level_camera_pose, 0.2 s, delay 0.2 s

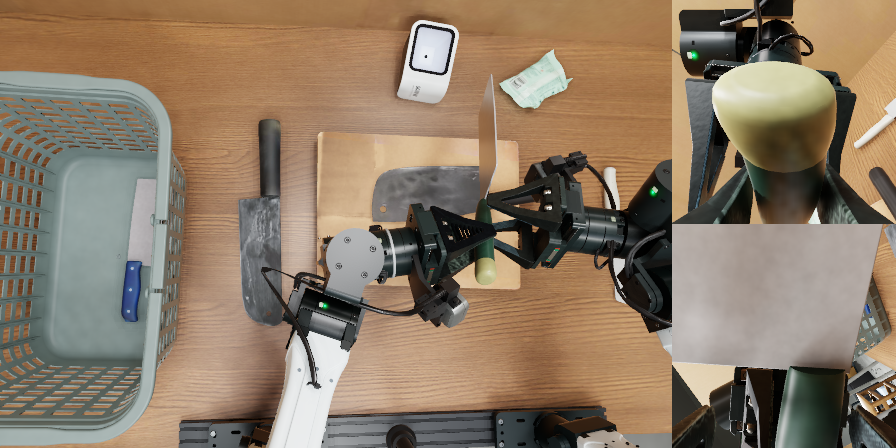R 238 536 60, -97 20 15, 12 88 -45, 65. L 225 534 32, 99 -1 14, 8 83 -56, 30. Camera 851, 9 99 9, 100 -9 0
R560634265403520515512588455065 L556633258599499514508583444030

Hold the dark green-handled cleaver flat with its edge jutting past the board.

R563634265403521515512588454067 L556632258599498514509585448000
